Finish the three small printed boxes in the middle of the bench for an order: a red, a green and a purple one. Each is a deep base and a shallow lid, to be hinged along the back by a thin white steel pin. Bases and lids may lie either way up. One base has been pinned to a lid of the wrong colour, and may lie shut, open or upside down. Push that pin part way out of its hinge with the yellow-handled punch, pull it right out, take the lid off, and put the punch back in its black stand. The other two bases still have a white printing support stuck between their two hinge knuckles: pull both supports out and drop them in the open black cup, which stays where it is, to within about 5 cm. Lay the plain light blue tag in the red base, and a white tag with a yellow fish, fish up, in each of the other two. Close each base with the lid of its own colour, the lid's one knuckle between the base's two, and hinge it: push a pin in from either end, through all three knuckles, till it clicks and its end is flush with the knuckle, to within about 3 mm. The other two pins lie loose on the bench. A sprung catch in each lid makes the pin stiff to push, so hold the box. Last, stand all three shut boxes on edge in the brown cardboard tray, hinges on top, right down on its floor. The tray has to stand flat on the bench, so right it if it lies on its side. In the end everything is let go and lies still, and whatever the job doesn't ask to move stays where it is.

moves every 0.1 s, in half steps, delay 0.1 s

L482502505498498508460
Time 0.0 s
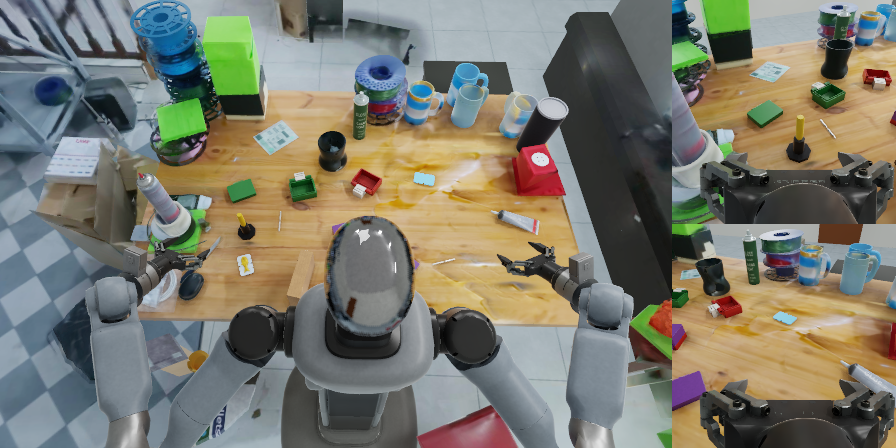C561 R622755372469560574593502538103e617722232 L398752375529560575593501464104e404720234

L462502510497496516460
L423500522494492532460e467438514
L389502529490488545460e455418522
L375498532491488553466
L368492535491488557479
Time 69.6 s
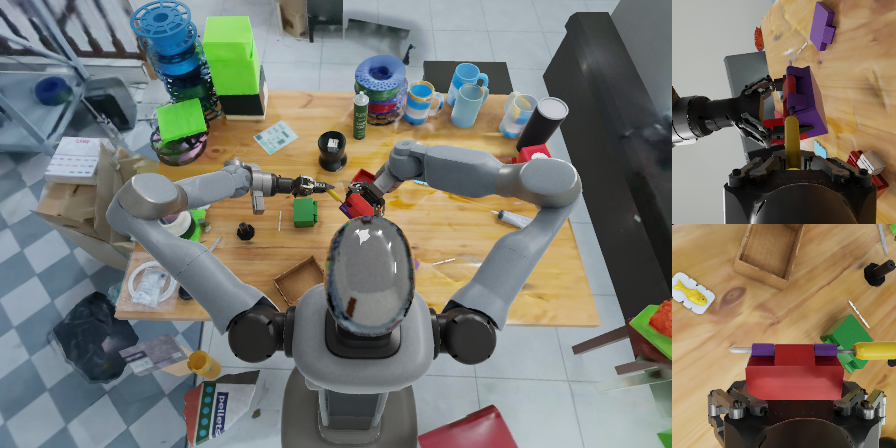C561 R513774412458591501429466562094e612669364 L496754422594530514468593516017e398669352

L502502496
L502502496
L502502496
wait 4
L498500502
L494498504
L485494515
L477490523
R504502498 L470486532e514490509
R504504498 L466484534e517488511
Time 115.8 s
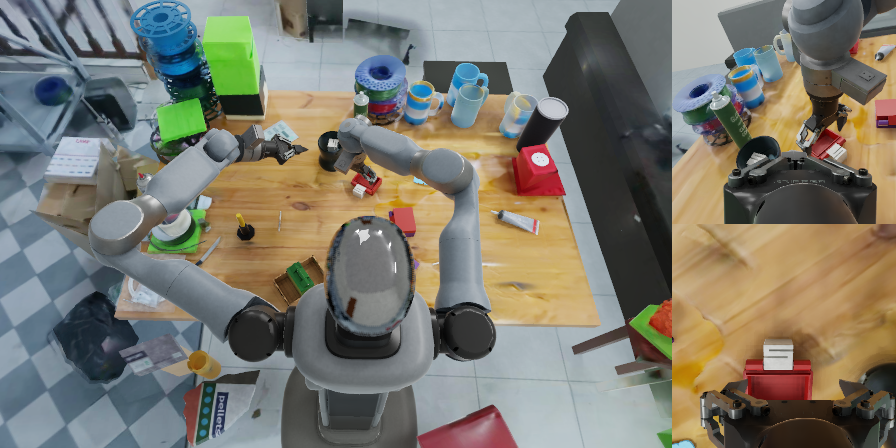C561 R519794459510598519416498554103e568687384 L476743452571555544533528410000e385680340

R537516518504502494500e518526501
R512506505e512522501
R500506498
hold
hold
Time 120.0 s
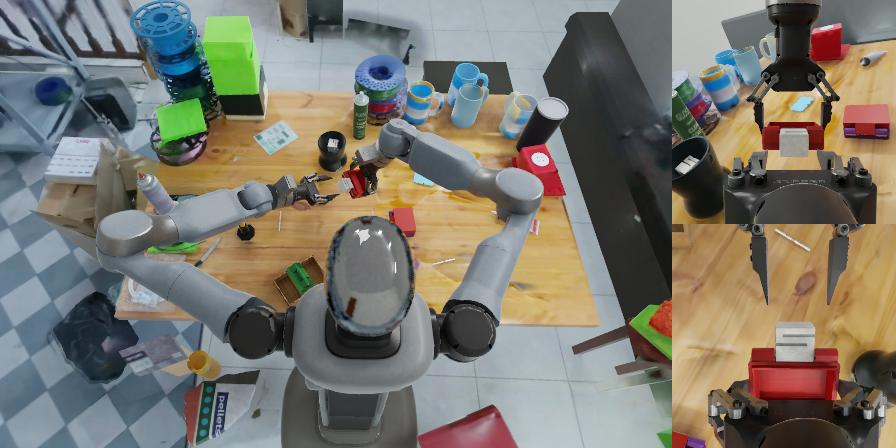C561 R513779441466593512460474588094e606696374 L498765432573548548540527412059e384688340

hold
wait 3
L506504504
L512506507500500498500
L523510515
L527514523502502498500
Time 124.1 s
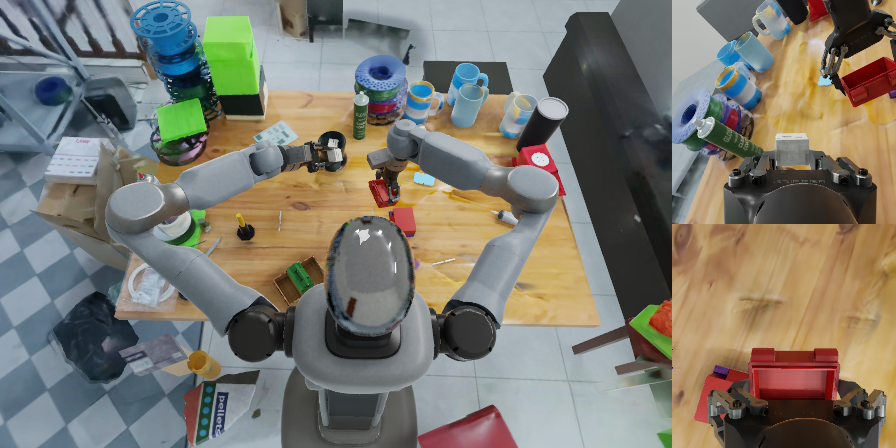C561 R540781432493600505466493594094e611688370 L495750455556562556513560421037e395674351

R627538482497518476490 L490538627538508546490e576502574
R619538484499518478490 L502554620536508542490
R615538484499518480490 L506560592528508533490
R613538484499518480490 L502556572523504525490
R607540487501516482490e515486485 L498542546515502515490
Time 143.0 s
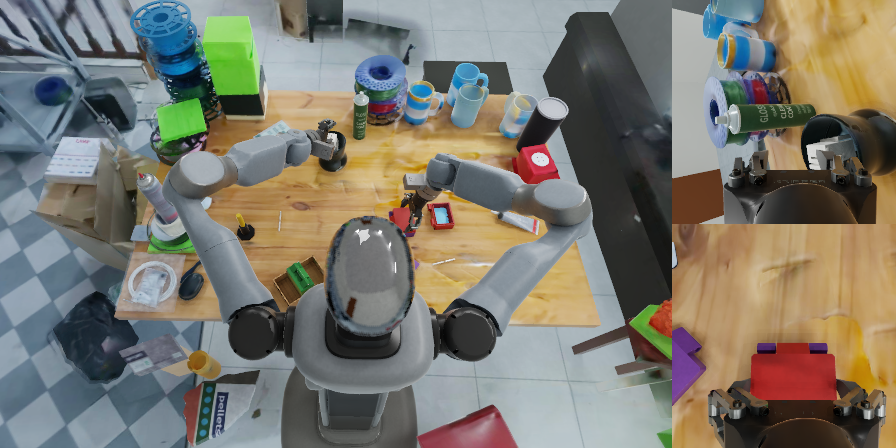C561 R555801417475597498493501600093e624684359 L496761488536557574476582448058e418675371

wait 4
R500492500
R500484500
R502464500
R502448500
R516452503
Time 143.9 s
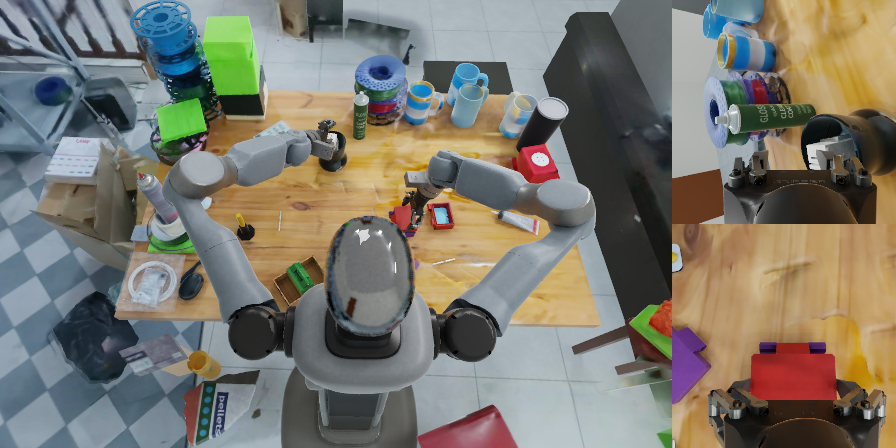C561 R556795417475597497493501600093e626682356 L496761488536557574476582448058e418675371

R530464503
R570488503
R598504505
R621514508
R625514508
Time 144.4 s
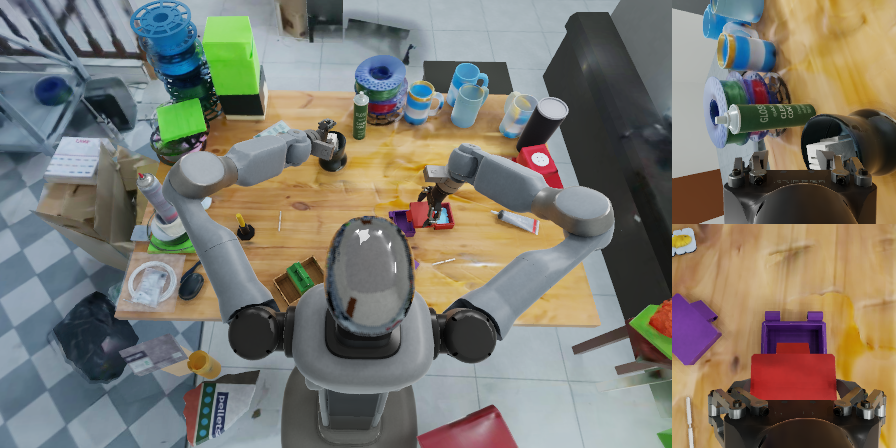C561 R571792418474597497492501600093e631680350 L496761488536557574476582448058e418675371

R617512508
R605512509
R568508507
R542506504
R516502501
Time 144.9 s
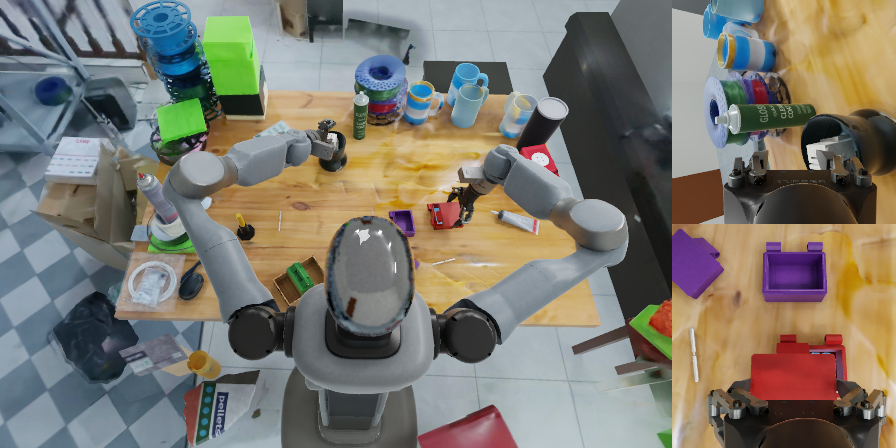C561 R595794419474597498493500600093e637683343 L496761488536557574476582448058e418675371

R508502500
hold
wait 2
R483504517512500497490
R464504536524500493490
R459500528520498493490
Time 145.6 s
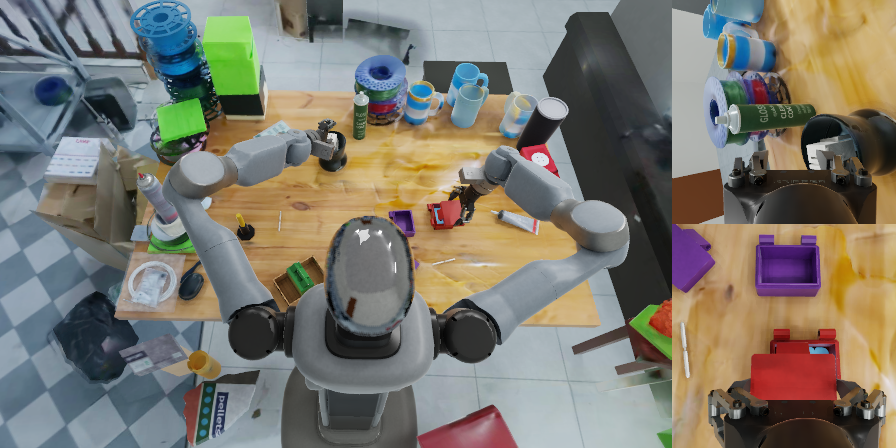C561 R595795422476597504494494600093e637683343 L496761488536557574476582448058e418675371

R465498520514496495490
R483506511508498498490
R490510502
R498512500
R498508500
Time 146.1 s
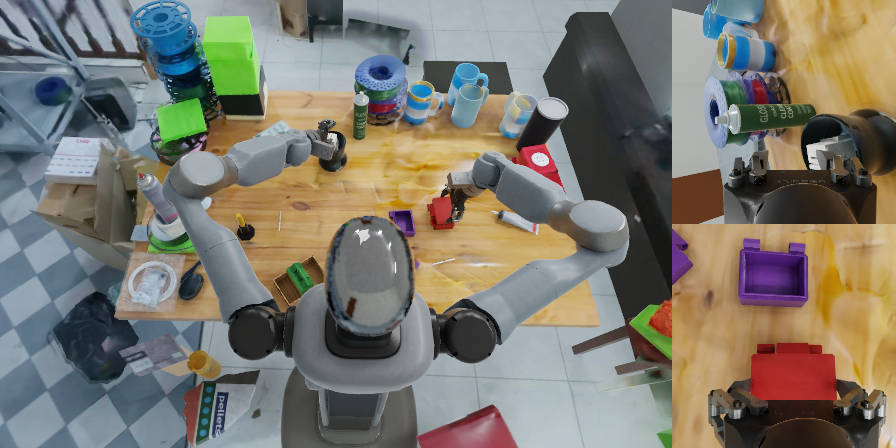C561 R590797426479597512492486599093e637683343 L496761488536557574476582448058e418675371

R500504498
R500502496
R500504496490500498490
R500506498482500499490
R500506506482502499490
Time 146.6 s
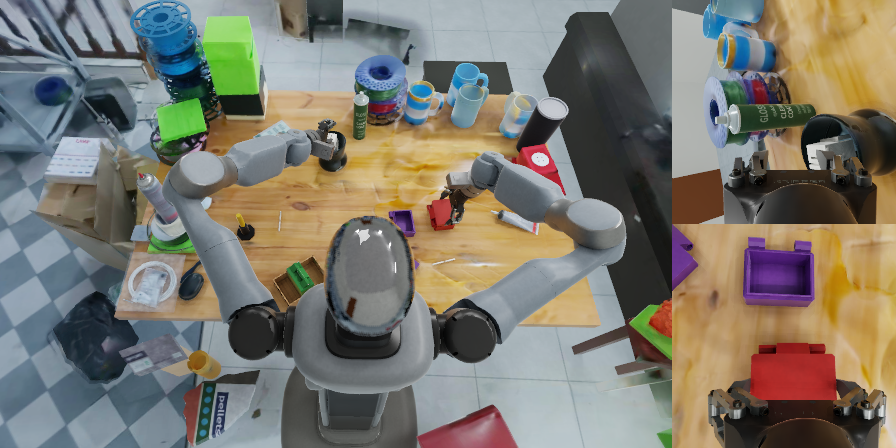C561 R590798424479598507492491599093e635683345 L496761488536557574476582448058e418675371

R502506508484502499490
R500502508492502498490
R502498508
hold
hold
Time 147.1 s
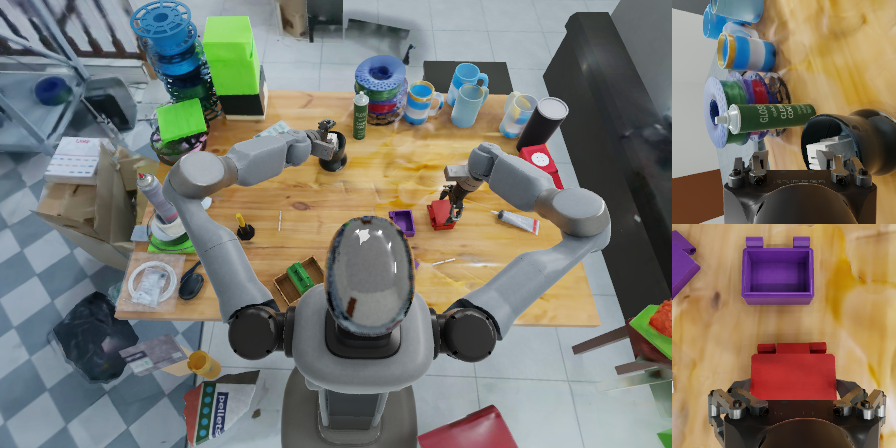C561 R590799425481598498493500600093e631683351 L496761488536557574476582448058e418675371

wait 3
R498502502
R498506502
R498506500
R498506500
R502504500
R504504500
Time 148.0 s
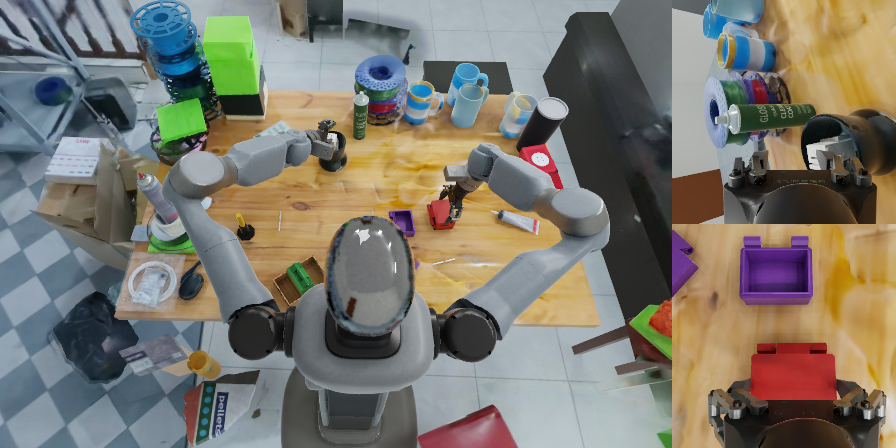C561 R590800425481598498493500600093e631684352 L496761488536557574476582448058e418675371

R502506500500498508490
R500510500501498514490
R504510500498502510490
R504504500
R502504498
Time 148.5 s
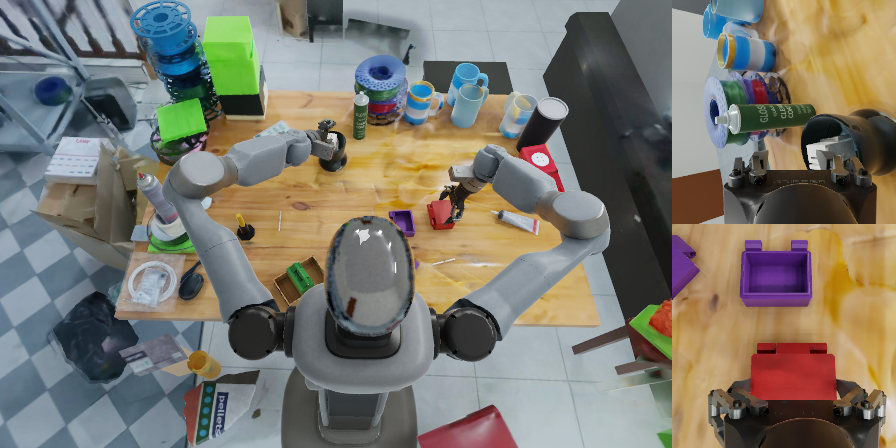C561 R590801425474597498493500600093e632686351 L496761488536557574476582448058e418675371

R502504498
R502504498
R502504498
R502504498
R502504498
R502504498500498498514 L482500493500504504462
R502504498500500498511 L463500488500510508462
R502500498500500500509 L424506470499522516473
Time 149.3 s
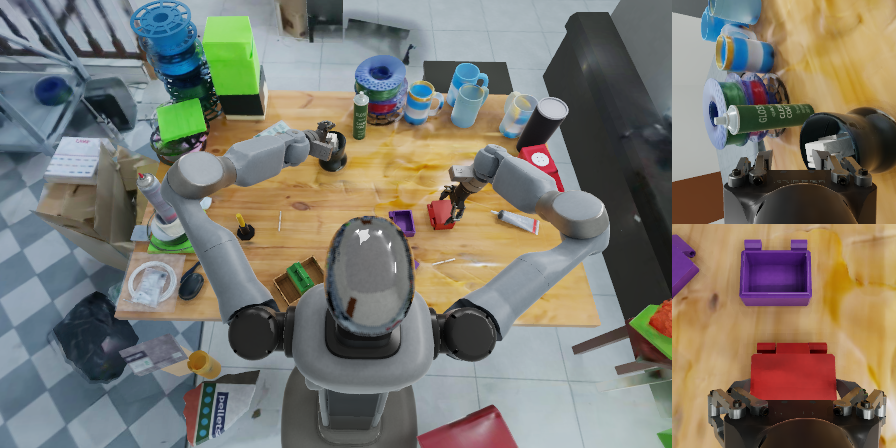C561 R590801426474597498493500600100e632685351 L493761487537558573472582450029e415673368

R502494498 L402512453499532522491
R504470498 L379526436495540530500
R504446500 L382540420492550536500
R494412504500498496500 L390550417488548537500e462492462
R482390505 L398556419484544539500e475496475
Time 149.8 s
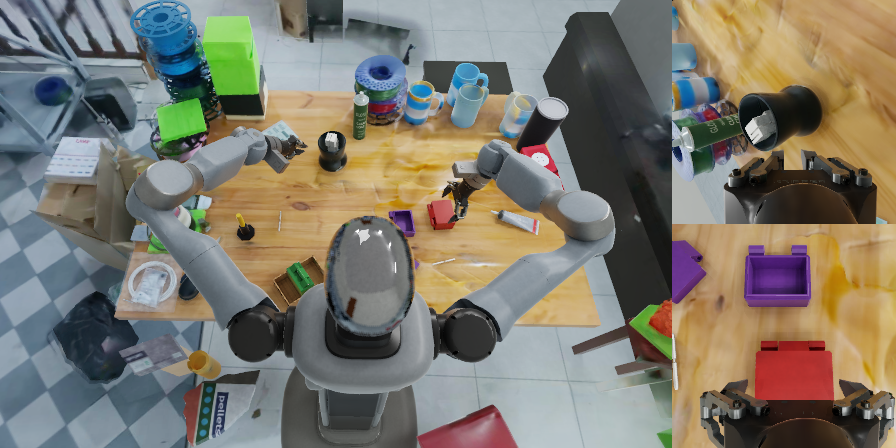C561 R591792425475597497493502600103e632681349 L465770468544574551432565465021e405668359

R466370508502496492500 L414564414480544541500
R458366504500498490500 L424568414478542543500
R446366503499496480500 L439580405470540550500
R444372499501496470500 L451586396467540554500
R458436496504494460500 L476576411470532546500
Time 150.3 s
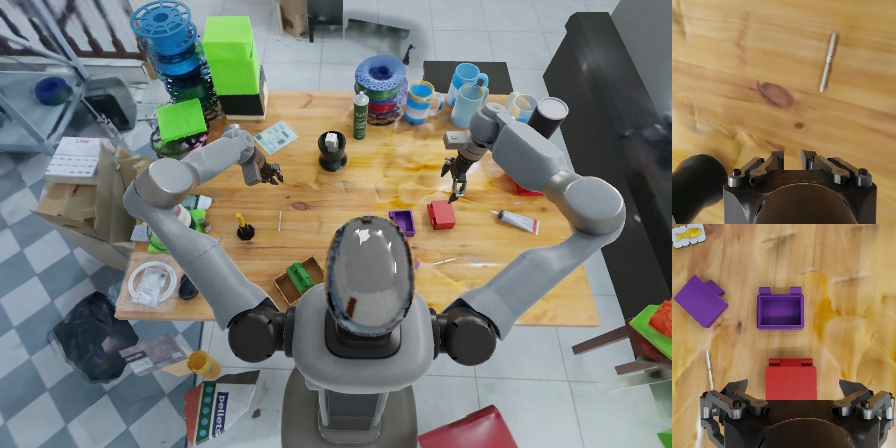C561 R583762425488599495492504600103e626668349 L448787446525595520405528485021e407666359

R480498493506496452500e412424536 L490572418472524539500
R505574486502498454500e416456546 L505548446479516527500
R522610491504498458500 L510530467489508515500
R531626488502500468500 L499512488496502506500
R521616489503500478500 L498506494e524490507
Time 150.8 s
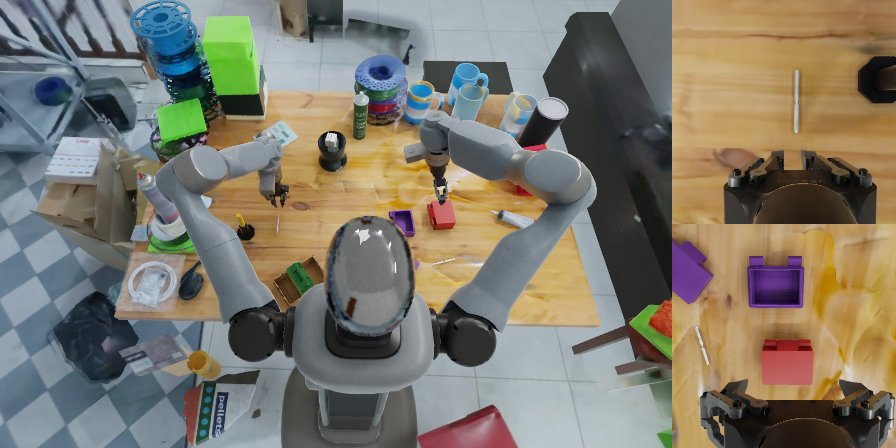C561 R582775425528596501492501600103e608658361 L447800432501600500400501499021e422665369

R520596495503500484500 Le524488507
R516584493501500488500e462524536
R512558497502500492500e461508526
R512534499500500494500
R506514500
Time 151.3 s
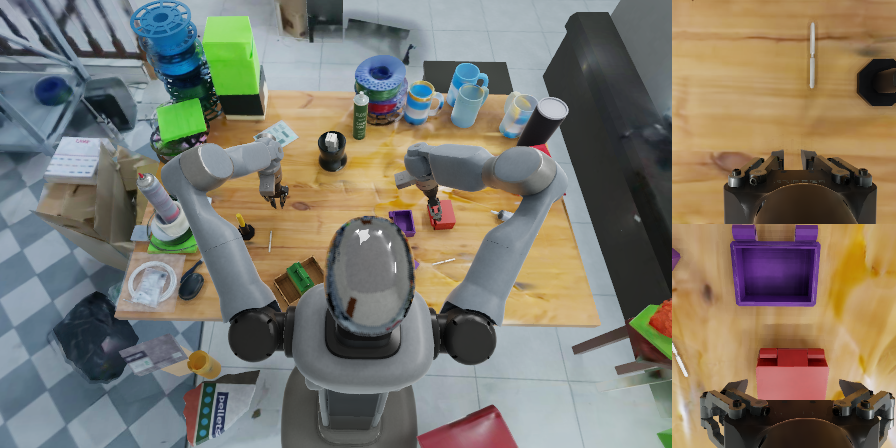C561 R585793425537593503492500600103e601665369 L446800432501600500400501499021e425663369

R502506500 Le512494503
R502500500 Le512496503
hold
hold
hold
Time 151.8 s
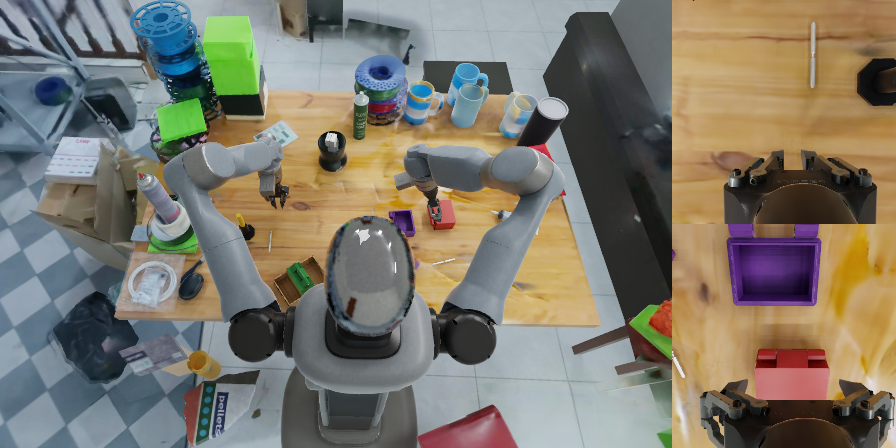C561 R585793425537593503492500600103e601665369 L446800432501600500400501499021e425662369

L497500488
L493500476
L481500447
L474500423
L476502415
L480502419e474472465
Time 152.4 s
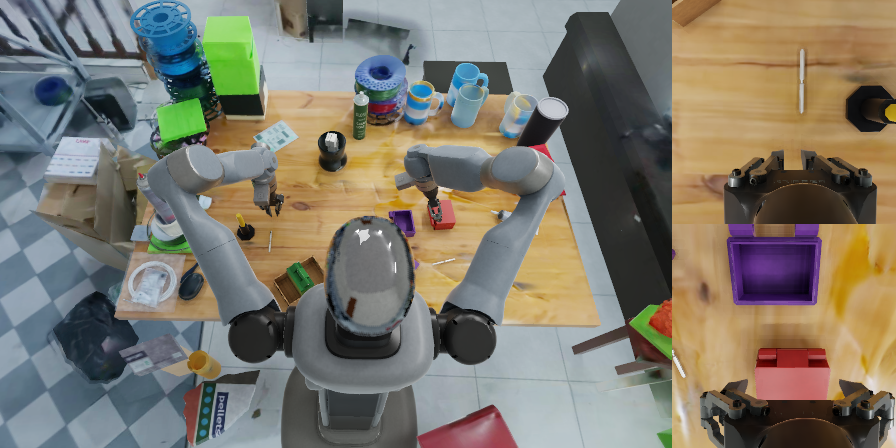C561 R586793425537593503492500600103e601665369 L442800421500600501400501498021e420658364

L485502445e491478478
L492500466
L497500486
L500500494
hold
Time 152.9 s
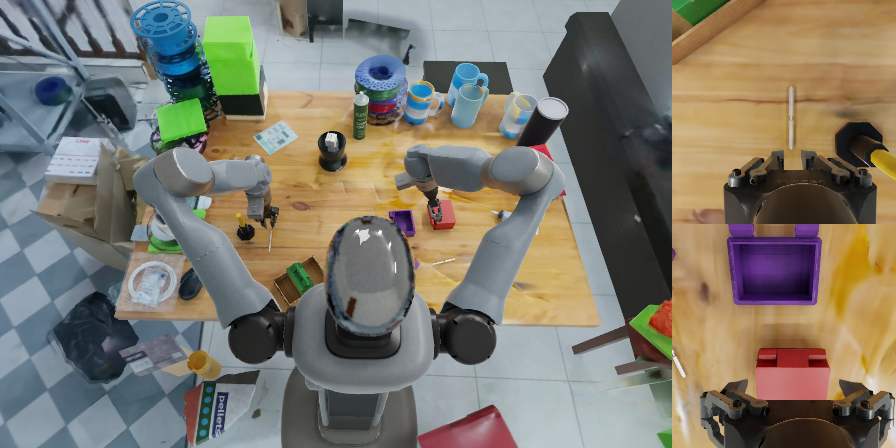C561 R586793425537593503492500600103e601665369 L440800411501600500400501499021e417655360

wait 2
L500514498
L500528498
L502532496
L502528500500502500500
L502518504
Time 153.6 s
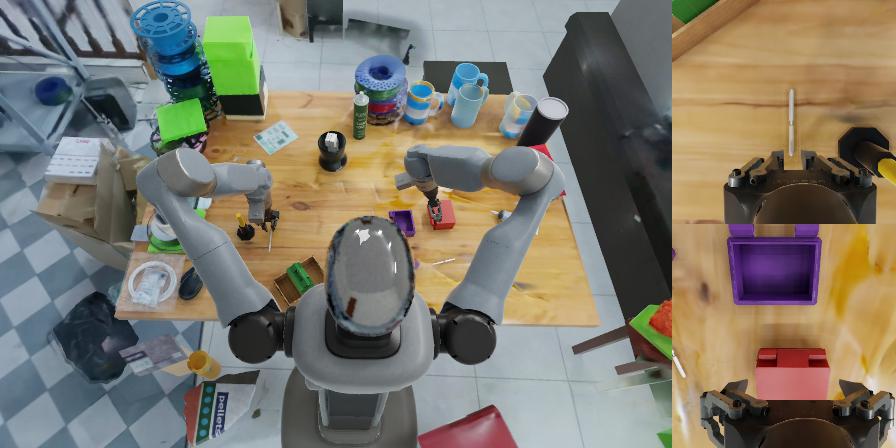C561 R586793425537593503492500600103e601665369 L439805410500600500400500499021e417657361

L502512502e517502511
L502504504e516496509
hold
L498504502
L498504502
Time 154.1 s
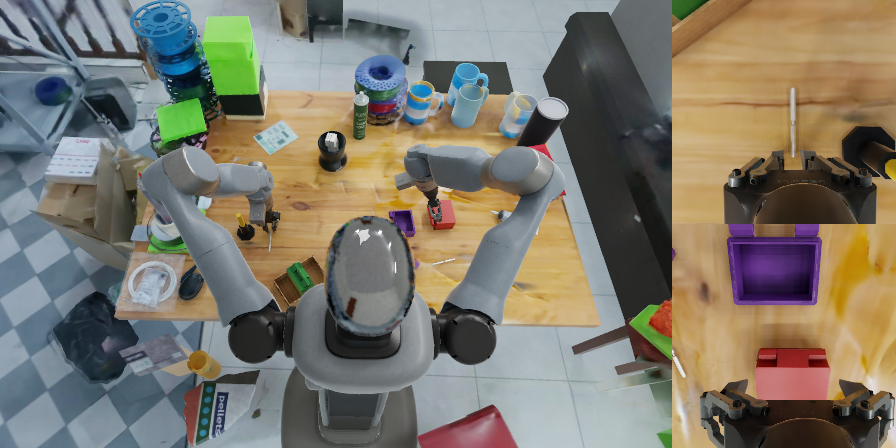C561 R586793425537593503492500600103e600666369 L440807411501600500400501500020e419657363

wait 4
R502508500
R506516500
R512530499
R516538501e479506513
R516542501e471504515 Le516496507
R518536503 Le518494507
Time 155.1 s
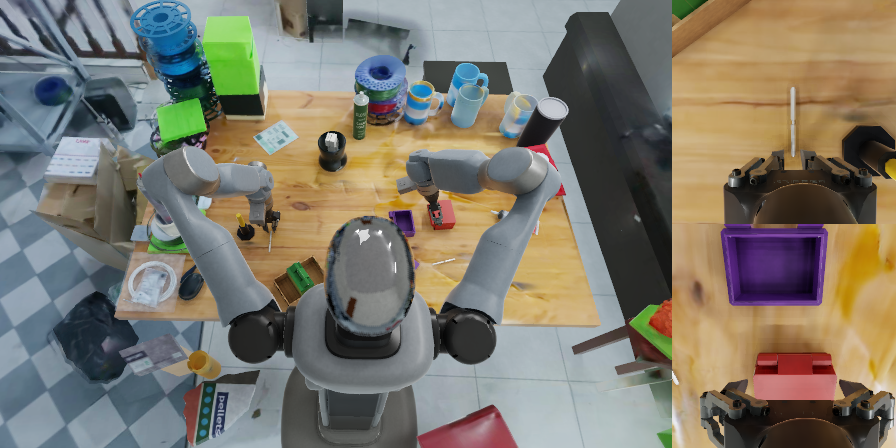C561 R588800425536593503492500600103e599667371 L440807411501600500400501500020e419657363

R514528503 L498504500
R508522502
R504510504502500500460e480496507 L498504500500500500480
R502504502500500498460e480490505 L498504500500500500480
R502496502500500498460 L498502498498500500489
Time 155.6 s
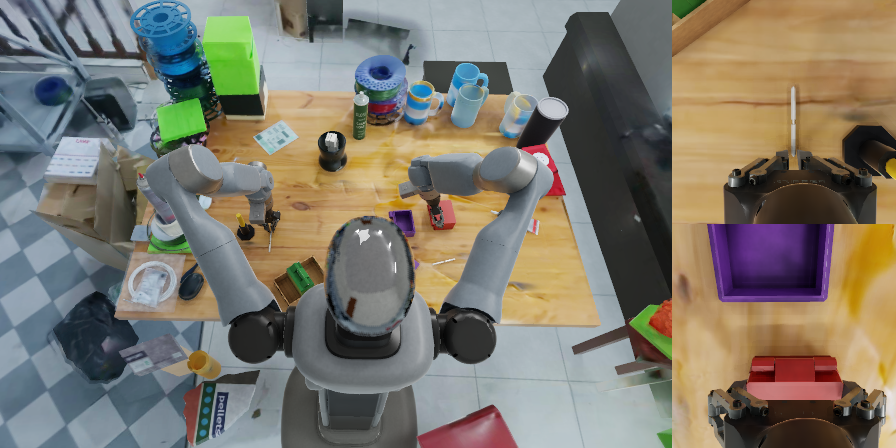C561 R590805425537593503493500600094e596669373 L440807411501600500400501500005e421657364

R500498504500500500460
R498498504502500500460
R498498504
R496500502
R498498504
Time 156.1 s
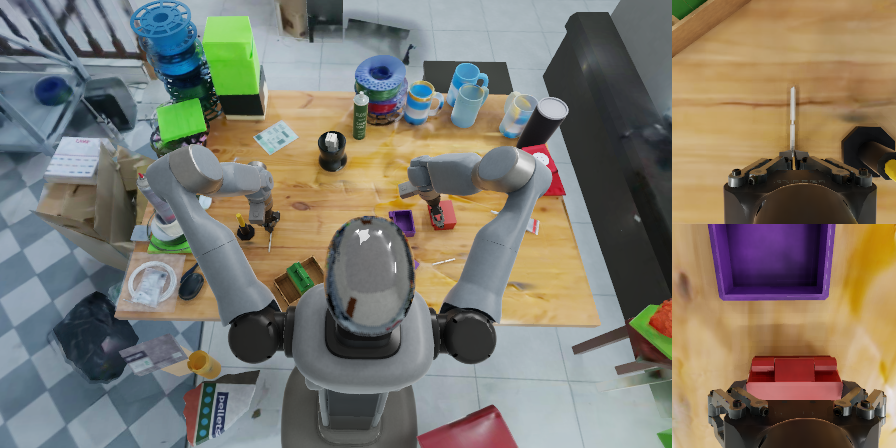C561 R590805425538593503493500600094e596668373 L440807411501600499400501500005e421656364

R498498504
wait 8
R498490500 L500490500
R498482500 L500480502
R484468497498498506490 L507462512504498498496
R470460491497496512490e487454483 L515450519506498496496
R441458489495494522490e493452478 L538440538509498488496
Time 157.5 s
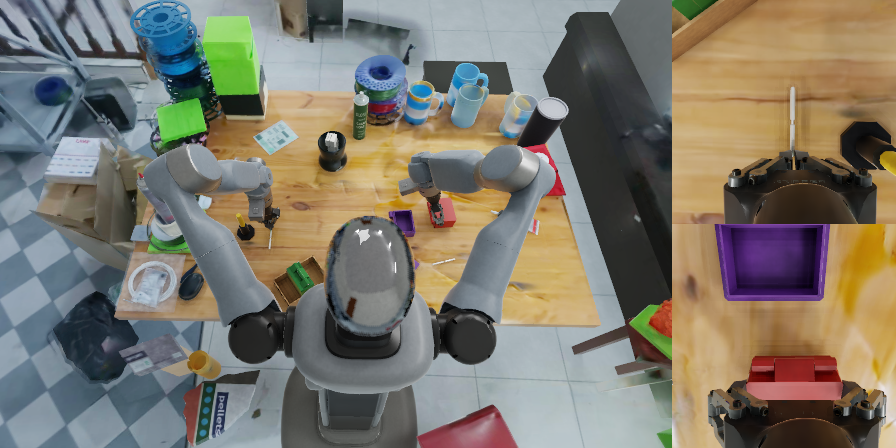C561 R588800425534594503492500600094e597665371 L441802412502600501400502499005e421654362

R425462484493492526490 L559436555515496479496
R399462475492492536490 L579428568517494469496
R376456472490490545490 L592424572516492463496
R368452472490490549490 L600424569516492461496
R368454472490490549490 L605424563514494457496
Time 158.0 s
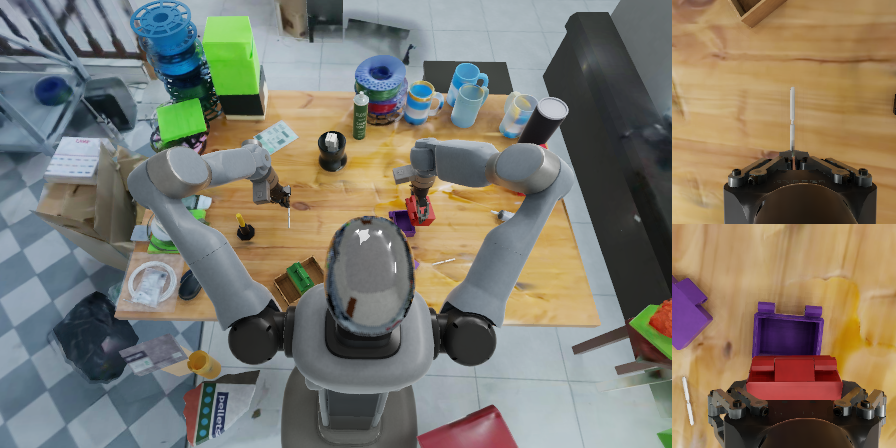C561 R559788420499600497483503598094e602659365 L462784428529595515405530495005e415652356

R368454470490490549490 L603428555512494455496
R368456470488490549490 L597432549508492454496
R376458470488490547490 L598434547503490446496
R383460476490490545490e524546509 L599432551501488440496
R393462477492492538490e519548511 L576452542499486446496
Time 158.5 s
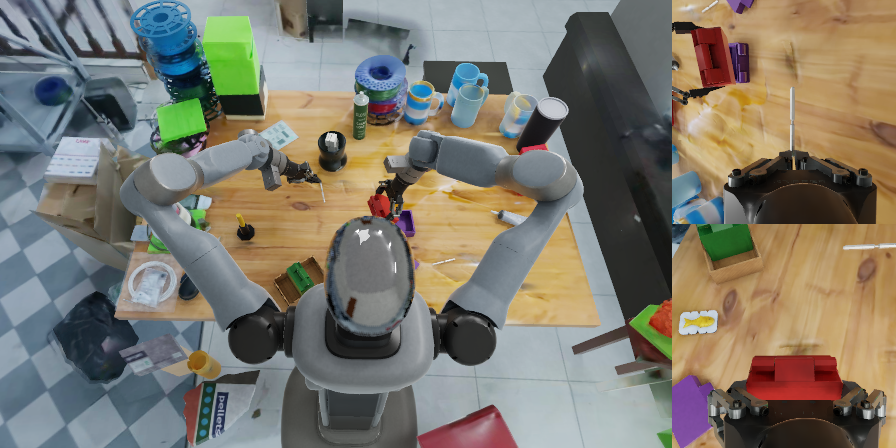C561 R529778413461591487472502596094e608664364 L487767440564573523426567492005e409658356

R399466479492492536490 L560466531498484450496
R429476485493494526490 L536484504494488466496e470548501
R460488492497498514490 L523498483495494480496e474530493
R482494495498500506490 L519496475498498490496
R492498496 L515500471
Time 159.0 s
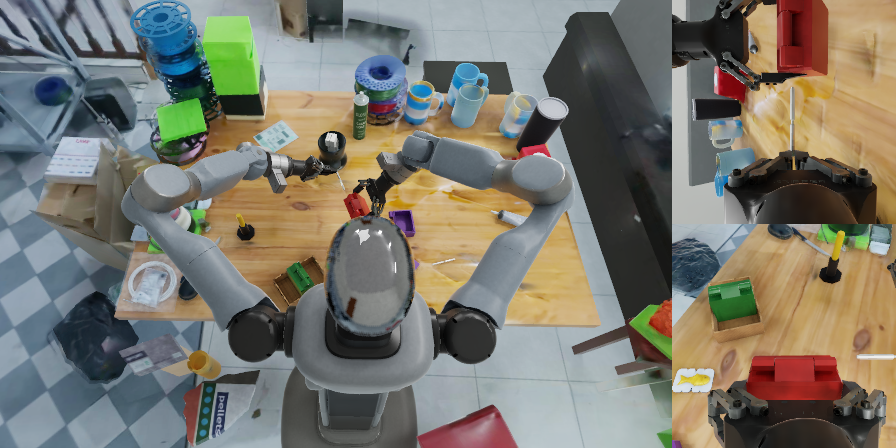C561 R512771410443580480467500595094e610671366 L499761443582550529453587483005e403669358

R496500496 L507496484
R496500496 L502498494
R496500496
R496500496
hold
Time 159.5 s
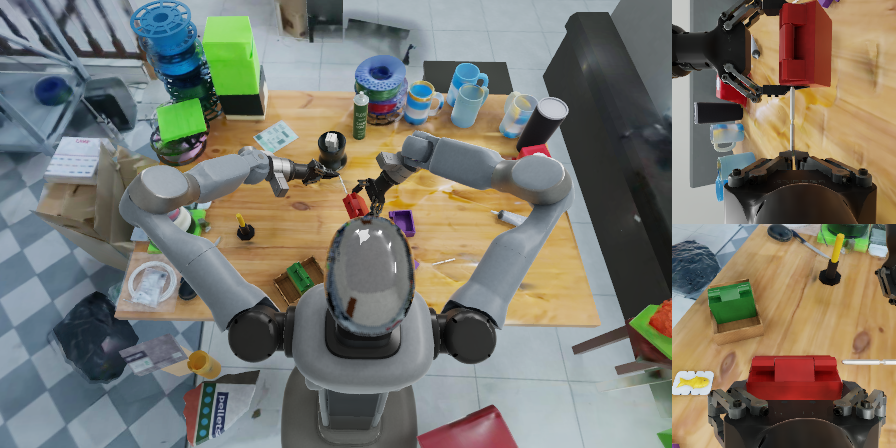C561 R511771410442579480468500595094e610672366 L501761440582550528453587483005e402669357

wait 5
L506496494502500502496
L511492489
L511494489
L506498496
hold
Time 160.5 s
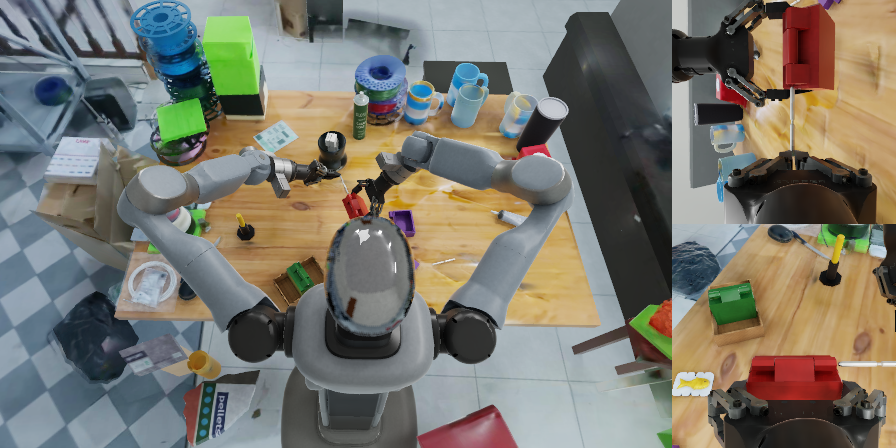C561 R511771409442579480467500595094e610672366 L502760439582550529453587484005e402668356

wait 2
L502500496
L504500492
L505500488
L505500486
L503502486
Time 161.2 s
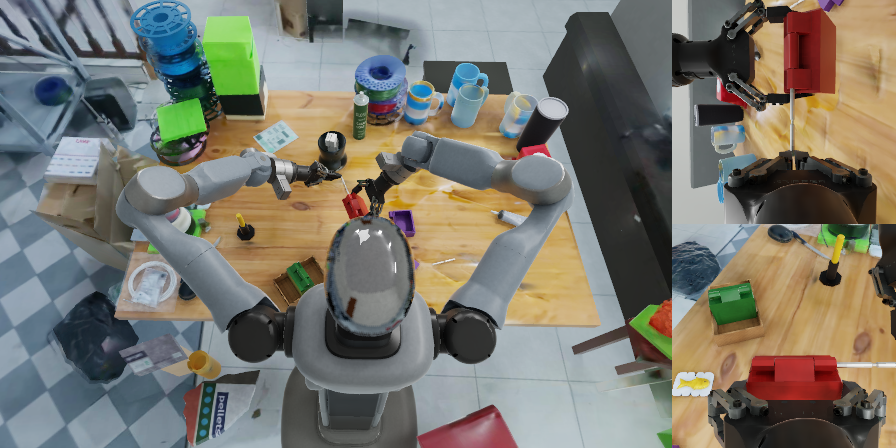C561 R511771409442579480467500595094e610672366 L502760438582550529453587484005e402668355

L505502486
L504500492
L502500496
hold
hold
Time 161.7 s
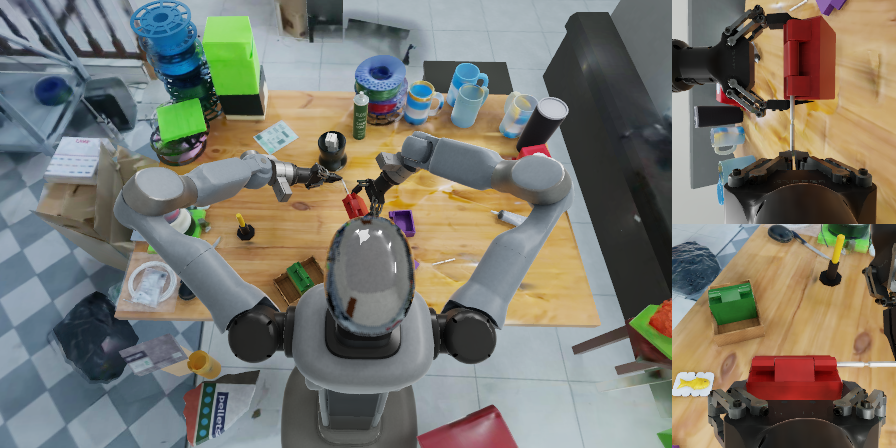C561 R511771409442579480467500595094e610672367 L503760436582550529453587484005e401667354

L504500492
L505500486
L507500480
L509500478
L509502476
L511500471
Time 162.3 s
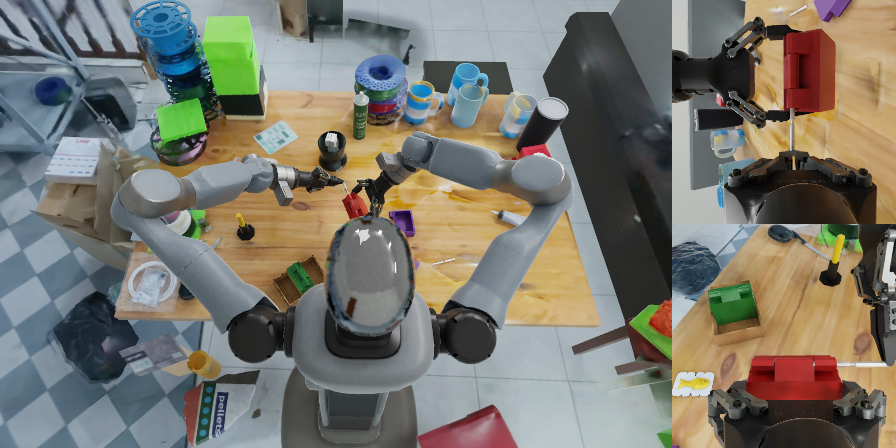C561 R511771409442579480467500595094e610672367 L504760432582550529453587484005e400667353

L511500471
L511500471
L511500473
L514502467
R500498504 L516502463
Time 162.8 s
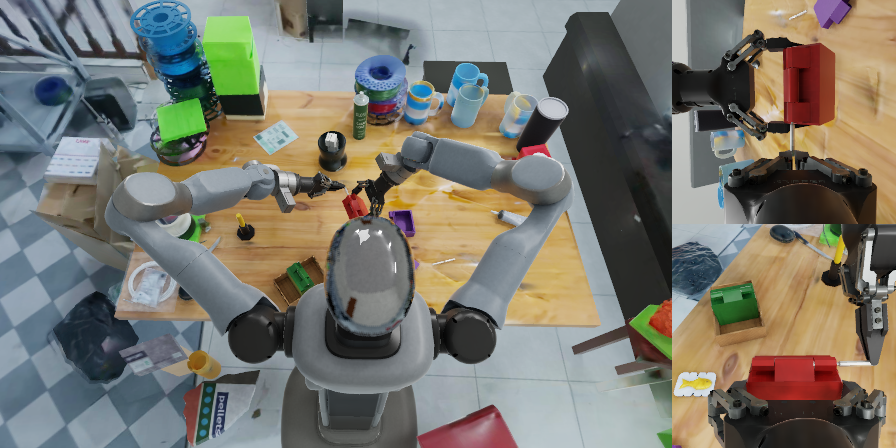C561 R511771408442579479467501594094e610672367 L505760428581550531452586484005e398666351

R500498508 L520502459e490506491
R500498506 L509500480e490508492
R500498504 L508500490
R500500504 L506500494
R502500504 L506500494
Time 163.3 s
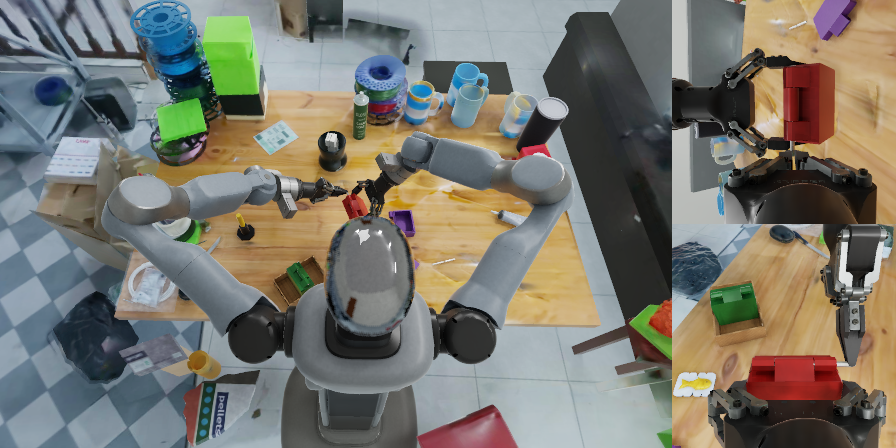C561 R511771409442579479467501594094e610672366 L507760423581550530453587484005e397667349

R502498504 L504500496
R500498504 L504500496
R500500504 L504500496
R502500504 L504500496
R502500504 L504500496
L504500496
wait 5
L500500500502500500514
L500500500502500500507
hold
L496500506
L496500506
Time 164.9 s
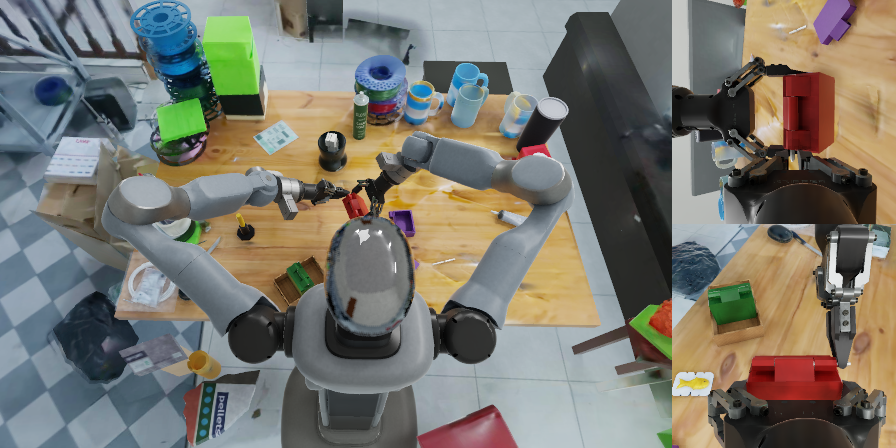C561 R511771410442579480468500595094e610672366 L508760421582550529453587485012e397667349

L496500506
L493500516
L487500531
L486500539506504502500
L486498539510508504500
